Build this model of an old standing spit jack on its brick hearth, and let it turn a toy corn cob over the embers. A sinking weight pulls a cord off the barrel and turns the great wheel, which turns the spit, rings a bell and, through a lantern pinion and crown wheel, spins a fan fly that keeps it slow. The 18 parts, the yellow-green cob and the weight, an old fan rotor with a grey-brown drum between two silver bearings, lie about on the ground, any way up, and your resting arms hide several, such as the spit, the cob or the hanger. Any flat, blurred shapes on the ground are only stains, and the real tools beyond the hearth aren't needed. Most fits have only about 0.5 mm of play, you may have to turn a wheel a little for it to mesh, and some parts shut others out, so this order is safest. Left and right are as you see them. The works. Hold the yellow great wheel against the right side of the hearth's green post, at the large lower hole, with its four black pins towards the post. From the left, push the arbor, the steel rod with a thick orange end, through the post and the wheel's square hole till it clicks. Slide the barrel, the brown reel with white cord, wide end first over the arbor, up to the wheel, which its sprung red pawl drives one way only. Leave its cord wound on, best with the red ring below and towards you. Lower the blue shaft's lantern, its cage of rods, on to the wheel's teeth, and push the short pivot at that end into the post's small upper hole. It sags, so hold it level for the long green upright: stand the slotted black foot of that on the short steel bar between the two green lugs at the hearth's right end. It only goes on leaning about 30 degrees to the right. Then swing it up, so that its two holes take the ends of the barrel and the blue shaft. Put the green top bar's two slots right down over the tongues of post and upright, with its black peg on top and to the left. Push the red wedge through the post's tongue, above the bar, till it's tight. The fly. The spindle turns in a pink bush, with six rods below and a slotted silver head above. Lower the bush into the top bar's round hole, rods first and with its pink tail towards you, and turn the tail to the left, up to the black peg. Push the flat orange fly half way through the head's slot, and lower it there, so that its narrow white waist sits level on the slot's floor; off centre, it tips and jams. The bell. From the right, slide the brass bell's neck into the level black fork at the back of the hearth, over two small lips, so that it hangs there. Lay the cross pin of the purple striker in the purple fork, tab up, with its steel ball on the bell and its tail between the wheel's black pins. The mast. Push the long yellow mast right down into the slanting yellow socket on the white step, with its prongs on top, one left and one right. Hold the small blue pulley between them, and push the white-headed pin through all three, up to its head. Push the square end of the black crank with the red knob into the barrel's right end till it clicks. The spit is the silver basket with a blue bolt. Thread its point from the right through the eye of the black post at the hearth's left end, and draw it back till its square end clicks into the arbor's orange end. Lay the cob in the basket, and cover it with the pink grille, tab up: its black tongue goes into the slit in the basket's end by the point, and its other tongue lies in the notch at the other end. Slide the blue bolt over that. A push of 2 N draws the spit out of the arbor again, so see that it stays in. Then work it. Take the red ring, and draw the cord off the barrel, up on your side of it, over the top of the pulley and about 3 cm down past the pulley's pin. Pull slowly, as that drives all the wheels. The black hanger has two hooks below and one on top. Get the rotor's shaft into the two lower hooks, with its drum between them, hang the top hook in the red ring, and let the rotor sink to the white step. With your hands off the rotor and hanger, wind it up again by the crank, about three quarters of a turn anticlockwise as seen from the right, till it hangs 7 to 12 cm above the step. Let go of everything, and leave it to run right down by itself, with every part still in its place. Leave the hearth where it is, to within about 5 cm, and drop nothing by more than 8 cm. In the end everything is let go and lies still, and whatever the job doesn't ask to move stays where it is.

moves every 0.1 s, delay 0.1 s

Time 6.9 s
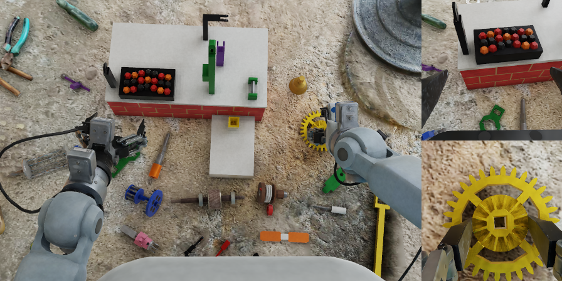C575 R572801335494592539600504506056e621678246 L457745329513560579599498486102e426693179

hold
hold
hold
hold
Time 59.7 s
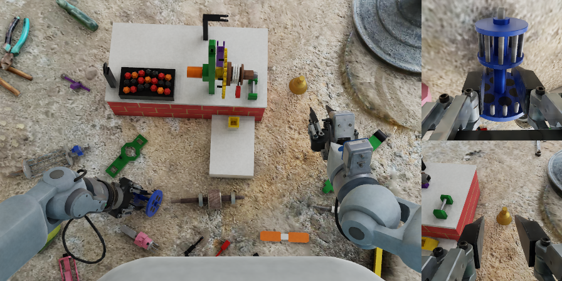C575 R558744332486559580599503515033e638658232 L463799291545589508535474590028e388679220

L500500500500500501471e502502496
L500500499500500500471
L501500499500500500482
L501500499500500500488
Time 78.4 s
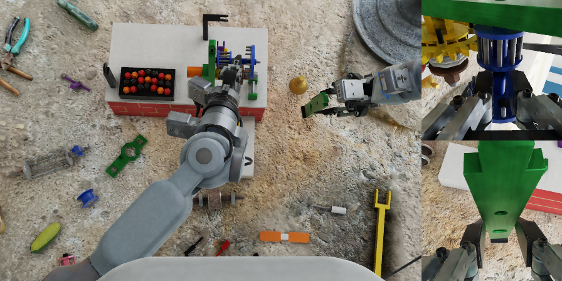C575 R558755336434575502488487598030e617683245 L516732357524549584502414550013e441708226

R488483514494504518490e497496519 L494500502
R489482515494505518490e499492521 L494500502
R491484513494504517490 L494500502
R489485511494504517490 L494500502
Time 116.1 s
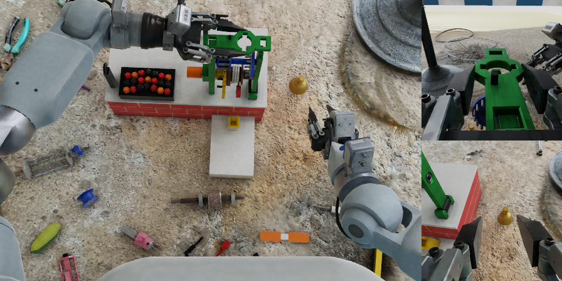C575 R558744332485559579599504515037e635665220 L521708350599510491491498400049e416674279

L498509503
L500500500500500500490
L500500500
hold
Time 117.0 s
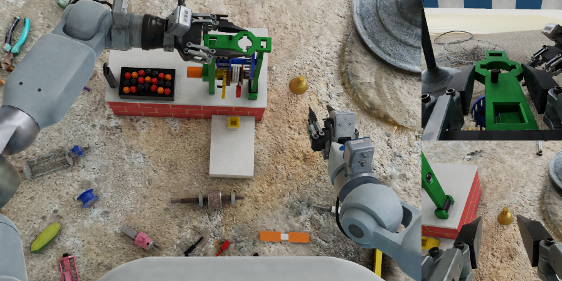C575 R558744332485559579599504515037e635665220 L521708350599505491492495400049e418675279

L498500503
L498501502
L498501502
L498500502
L498500502
L498501502
L498500502
L498503502
L498506502501500500490
L498508502
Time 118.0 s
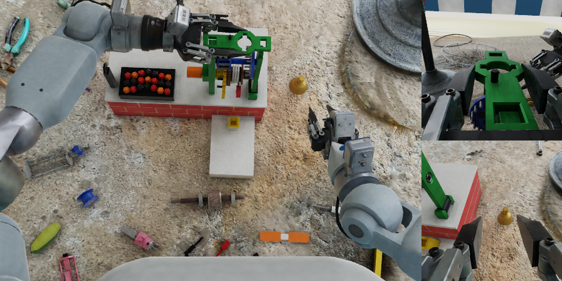C575 R558744332485559579599504515037e635665220 L521708350599504491491495401049e419676279

L497509503
L497510504
L498511504
L497511504
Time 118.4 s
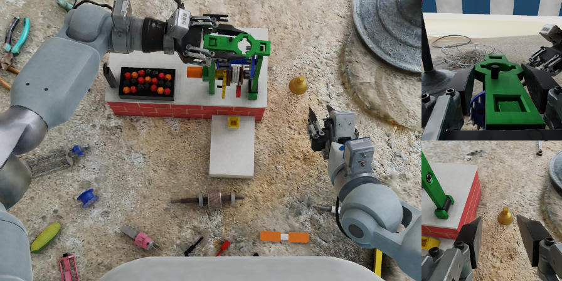C575 R558744332485559579599504515037e635665220 L521711350599504490490495401049e421676280

L497510504e500496503
L497511504e500496504
L498513503
L500500500500500500490
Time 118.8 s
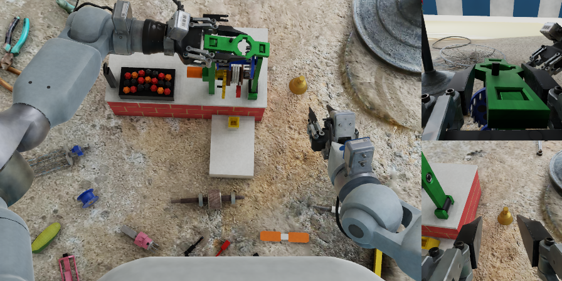C575 R558744332485559579599504515037e635665220 L521711350599502490490496401049e422676281

hold
hold
hold
hold
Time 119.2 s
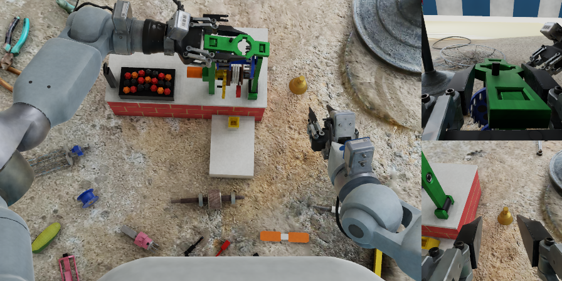C575 R558744332485559579599504515037e635665220 L521711350599503490490496401049e422675281

L500501501
L500501502
L500503502
L499505502
L499505503
L499505503
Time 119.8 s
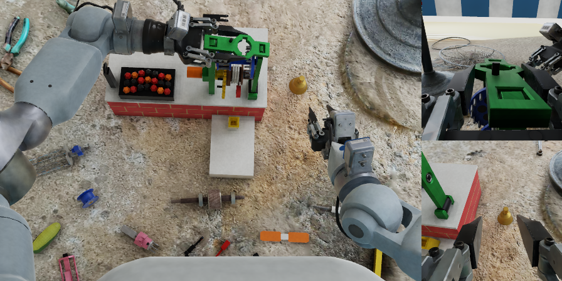C575 R558744332485559579599504515037e635665220 L521711350599502489489496401049e423676282

L499505503500499501514
L499505503500499501512
L499505502500499501510
hold
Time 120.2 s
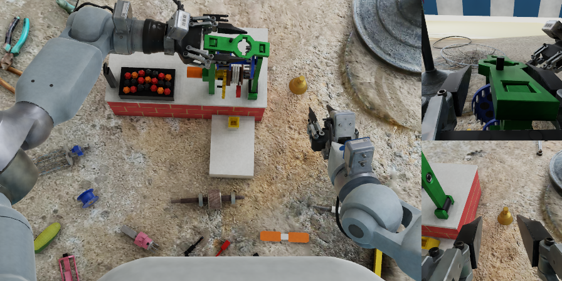C575 R558744332485559579599504515037e635665220 L520713351600503490491496401059e423676282

hold
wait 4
L490497500
L480494501
L478492504501499506490
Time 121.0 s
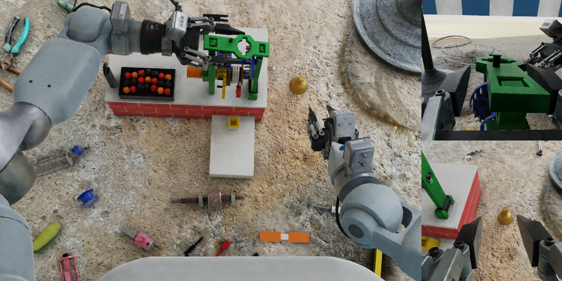C575 R558744332485559579599504515037e635665220 L515713351599505490491496401058e418673281

L483490503502499512490e464475500
L490487501503500515493e463469502
L495489497503502516500
L497490497503501516500
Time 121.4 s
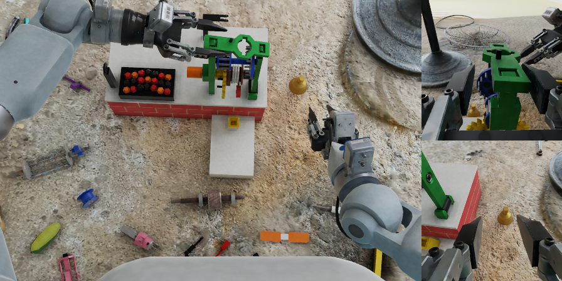C575 R558744332485559579599504515037e635665220 L510711352596527492493496400050e407664280

L496489500503500517500
L496489499503501517500
L497488499504501516500
L495489500504500517500
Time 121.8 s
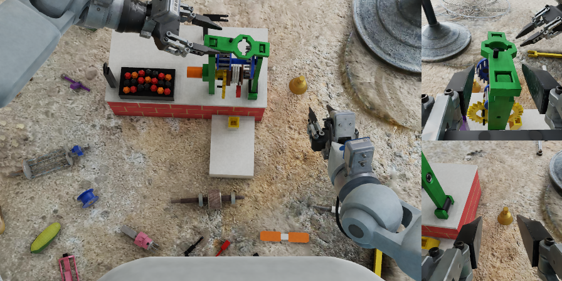C575 R558744332485559579599504515037e635665220 L509709352588547493494497400050e400655281

L494489500503500517500
L496488500503500516500
L495490501504500517500
L494490501504500517500
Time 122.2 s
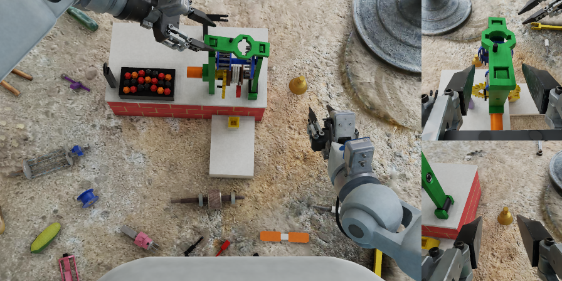C575 R558744332485559579599504515037e635665220 L506707352573568496495498400050e398645283

L495489501504500517500
L498493501502500509500
L503495500
hold
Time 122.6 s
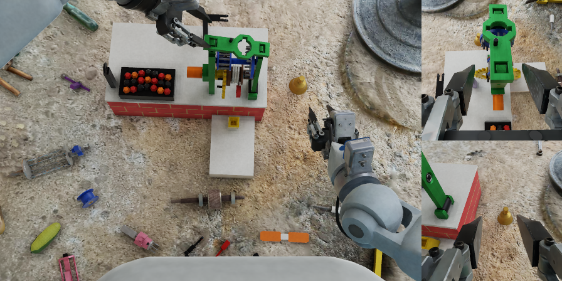C575 R558744332485559579599504515037e635665220 L505705352563578498496501400050e398639286

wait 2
L497504500500500505493
L494509499501500511493
L500509499501500508495
L506506498
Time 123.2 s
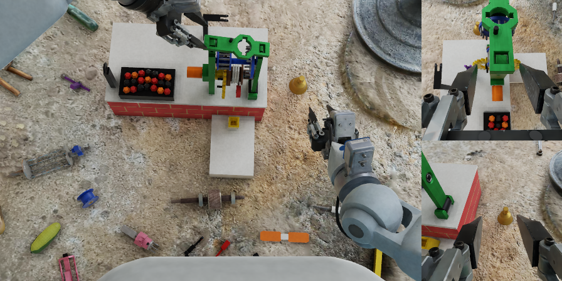C575 R558744332485559579599504515037e635665220 L503708352555583498496500400044e399638287

L505507499
L503505499
L503505500
L503506501
